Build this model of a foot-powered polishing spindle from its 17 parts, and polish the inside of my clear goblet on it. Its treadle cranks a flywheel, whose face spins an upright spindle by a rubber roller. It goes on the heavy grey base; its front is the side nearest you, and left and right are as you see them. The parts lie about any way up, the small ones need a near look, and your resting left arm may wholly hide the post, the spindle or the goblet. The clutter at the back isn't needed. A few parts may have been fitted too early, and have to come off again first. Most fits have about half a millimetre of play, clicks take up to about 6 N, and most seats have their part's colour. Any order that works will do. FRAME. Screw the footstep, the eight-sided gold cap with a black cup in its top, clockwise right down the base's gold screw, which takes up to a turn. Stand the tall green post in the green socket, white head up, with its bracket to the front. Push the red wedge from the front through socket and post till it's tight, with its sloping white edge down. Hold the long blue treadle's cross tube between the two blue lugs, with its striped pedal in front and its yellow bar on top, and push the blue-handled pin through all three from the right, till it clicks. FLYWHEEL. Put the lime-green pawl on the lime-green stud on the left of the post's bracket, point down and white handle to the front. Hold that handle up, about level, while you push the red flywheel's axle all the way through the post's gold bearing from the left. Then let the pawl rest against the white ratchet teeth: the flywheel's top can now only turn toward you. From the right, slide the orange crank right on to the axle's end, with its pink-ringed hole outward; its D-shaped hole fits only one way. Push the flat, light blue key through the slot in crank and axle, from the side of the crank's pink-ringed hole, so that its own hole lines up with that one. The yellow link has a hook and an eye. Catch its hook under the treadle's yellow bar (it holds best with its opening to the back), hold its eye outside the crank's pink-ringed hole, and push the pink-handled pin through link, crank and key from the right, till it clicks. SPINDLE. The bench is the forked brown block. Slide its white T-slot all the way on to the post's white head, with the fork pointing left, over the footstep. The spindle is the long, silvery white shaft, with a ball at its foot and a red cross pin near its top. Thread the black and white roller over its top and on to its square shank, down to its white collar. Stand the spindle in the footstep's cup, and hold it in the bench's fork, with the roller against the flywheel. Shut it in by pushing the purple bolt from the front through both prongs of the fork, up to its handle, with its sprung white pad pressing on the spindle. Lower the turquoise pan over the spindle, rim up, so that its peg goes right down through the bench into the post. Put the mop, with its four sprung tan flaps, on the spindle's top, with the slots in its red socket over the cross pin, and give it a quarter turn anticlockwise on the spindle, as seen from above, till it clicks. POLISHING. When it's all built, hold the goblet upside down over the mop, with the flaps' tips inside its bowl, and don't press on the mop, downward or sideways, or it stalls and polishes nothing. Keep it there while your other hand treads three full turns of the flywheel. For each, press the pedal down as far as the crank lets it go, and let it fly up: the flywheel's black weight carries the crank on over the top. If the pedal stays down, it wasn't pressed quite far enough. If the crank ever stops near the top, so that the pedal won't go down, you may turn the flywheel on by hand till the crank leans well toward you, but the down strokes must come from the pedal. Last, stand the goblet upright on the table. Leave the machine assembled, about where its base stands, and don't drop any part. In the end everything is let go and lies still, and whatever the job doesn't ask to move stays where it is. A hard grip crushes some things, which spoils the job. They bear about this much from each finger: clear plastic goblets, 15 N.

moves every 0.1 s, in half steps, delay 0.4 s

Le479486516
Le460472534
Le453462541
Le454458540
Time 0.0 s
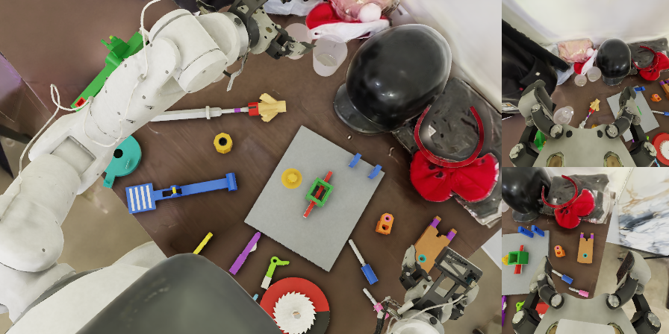C580 R587776256544560566582502443121e516768156 L516740360562561549562501421120e421750300

Le456454539
Le459450537
Le456440539
L495502503e453432541
L493504504e453424541
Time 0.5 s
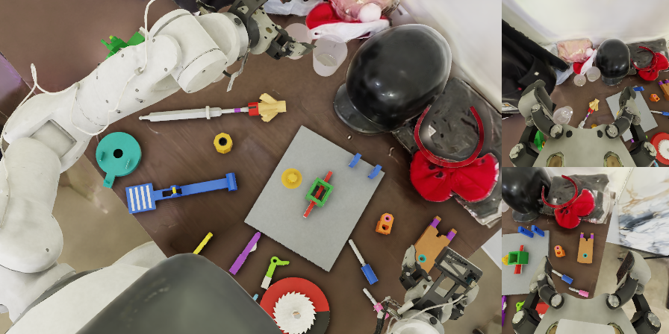C580 R587776256544560566582502443121e516768156 L516740360563561549562500421120e412743307

L490506507e454418540
L488508508e457416536
L487508509e462412533
L485506510e466408528
L484506513e469406525
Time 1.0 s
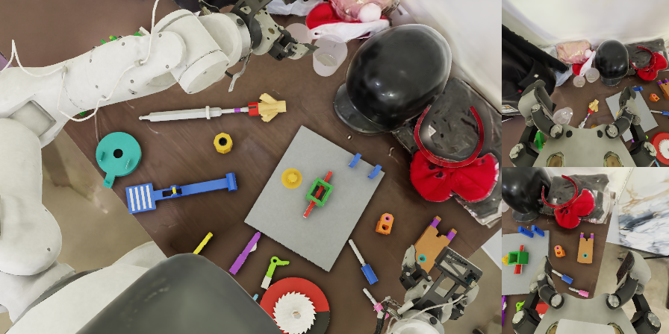C580 R587776256544560566582502443121e516768156 L517739359564560549560501420120e405731315

L484506513498494501500e474404522
L483508514498494501500e478402517
L481506515498494501500e481396515
L481506515498494501500e484386513
L477506520497492499500e487374509
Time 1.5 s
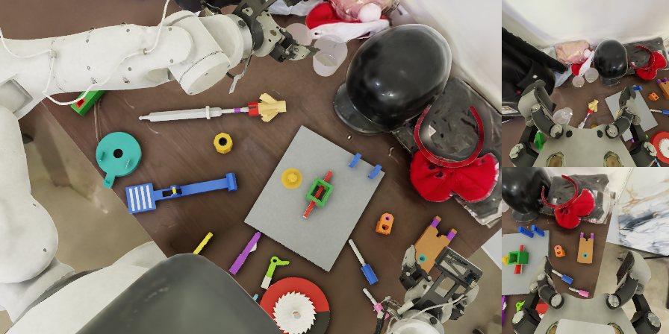C580 R587776256544560566582502443121e516768156 L518739358564560548559501420120e400715321

L472506523497488499500e489362505
L467508529497486499500e491348501
L461508535497484499500e497336495
L454508543497482499500e501324490
L448508549497480499500e506310484
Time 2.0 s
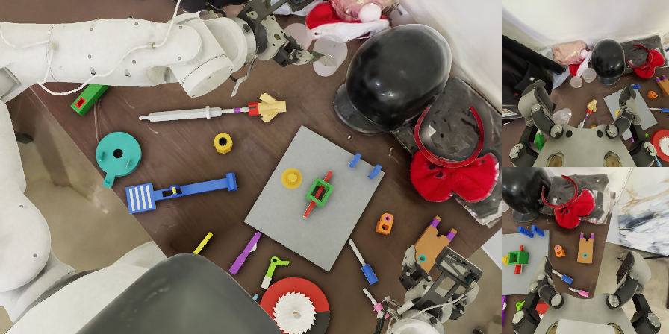C580 R587776256544560566582502443121e516768156 L520739356565560546557502418120e399704323

L444506556497478499500e512298475
L437504564497476499500e521288467
L429502574499472498500e527278458
L422500585500468500500e535270448
L416496594500466500500e545264437
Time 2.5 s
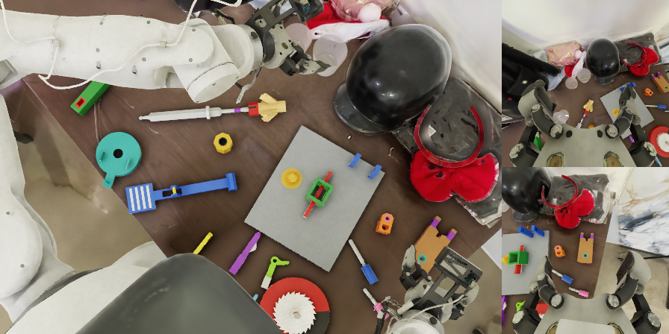C580 R587776256544560566582502443121e516768156 L524740352567560542552501415120e402694325

L408492607502462499500e536282438
L400486621503458498500e526300437
L395482632505454497500e514318438
L392476641507452496500e506338441
L392472644507452496500e497360445
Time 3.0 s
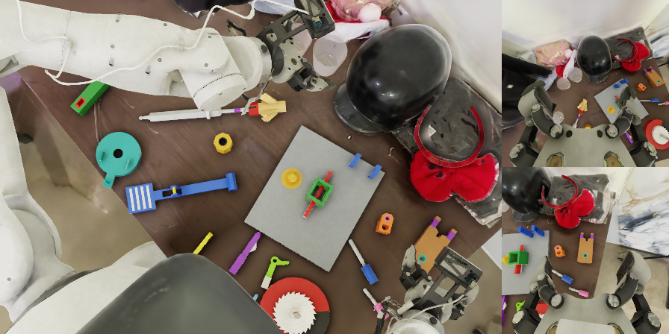C580 R587776256544560566582502443121e516768156 L528742344570562536546500411120e407683325

L393470643507452496500e488380450
L398468640506454494500e482402454
L406468630507456493500
L416470616506460494500
L432482586500468493500e480458477
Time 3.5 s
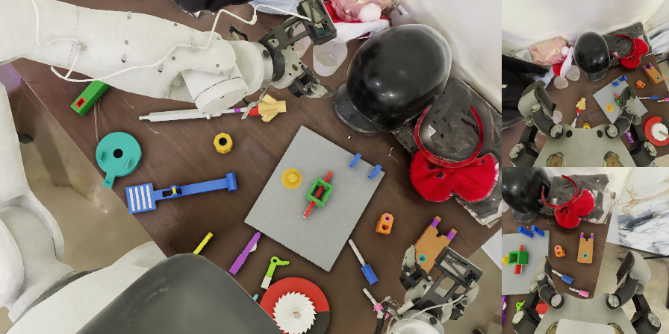C580 R587776256544560566582502443121e516768156 L528744343569564535545500411120e412670323

L443490569497472492500e488462479
L440486576501470494500
L440484576500470493500
L442484575499470491500
L457496550499480496500
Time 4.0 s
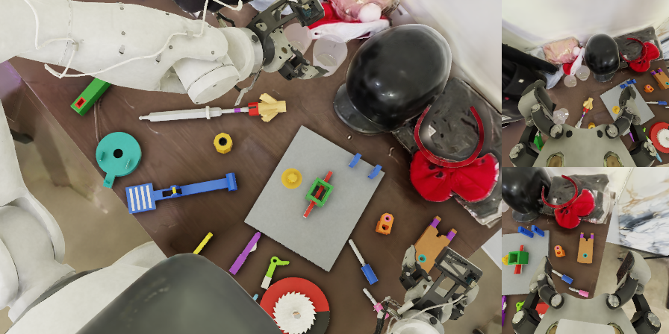C580 R587776256544560566582502443121e516768156 L523742351566563541551502414120e412662319

L466506532497486499500
L479504519498492501500
L489500512
L493500507
L496502505
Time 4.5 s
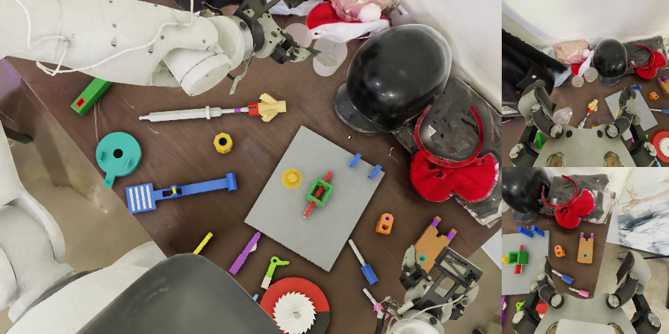C580 R587776256544560566582502443121e516768156 L518740358564560547559501419120e410659318

hold
R471508495502490503500 L492514491493490500460
R441516491503478508500 L484528479487482502460
R438520486504478509500 L487532473485484503460
R440514482505480511500 L487532473482484502467
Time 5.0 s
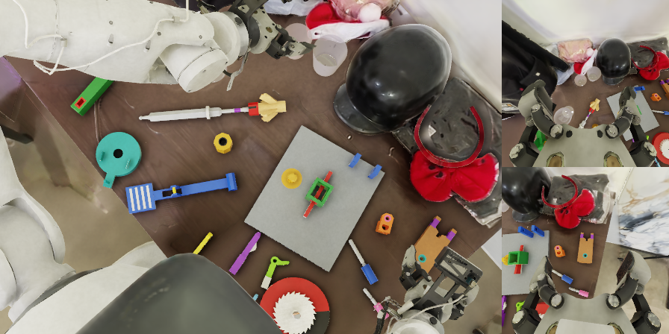C580 R587776256544560566582502443121e515768155 L516740360562561549561501421120e410659317

R433512479507478514500 L484536472482480502479
R443510480508482512500 L486532476485484503491
R444510477506484513500 L487532473485484503500
R434508477506480516500 L483534475485480503500
R442508478506482513500 L485532474485484503500
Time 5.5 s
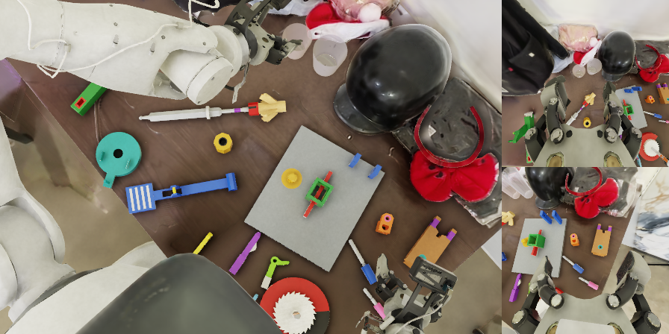C580 R573779255526559576591512459121e510766148 L511747356553568551573493432061e411661319

R445506474506484516500 L485534474483484504500e516500502
R437506470505480518500 L482536473482480502500e520498501
R447506475503482515500 L486532478488484503500
R446504473499482517500 L481538474484482506500
R438498469500478522500 L479544468481476503500
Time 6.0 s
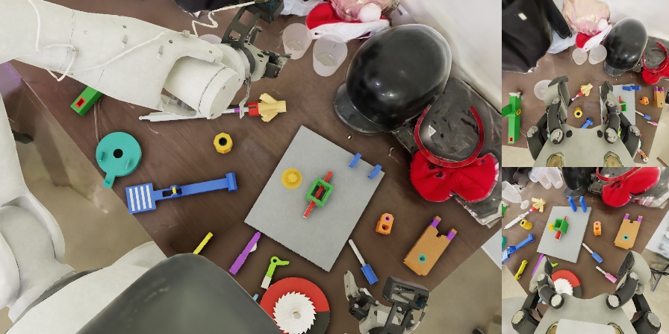C580 R557780250505556583594526477121e505762139 L507755350543576549584487447056e412665321

R461500478500484514500 L488530479487484502500e522494497
R468496481498484516500 L486532476485484503500e528488496
R457488478499478524500 L479538476484476506500
R477492484500486514500 L475550469480474506500
R500500493 L474552464479474504500
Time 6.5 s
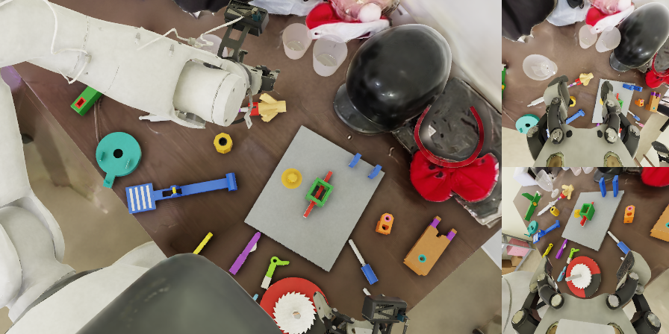C580 R543780244482552583591541494121e504758132 L502764344532584544592483465056e416667322

Re516490487 L475550466479472504500e526506502
Re517488486 L477552465479472504500e529504500
R497504499 L476550471480472506500
L473552467479472504500
L476550468479472504500
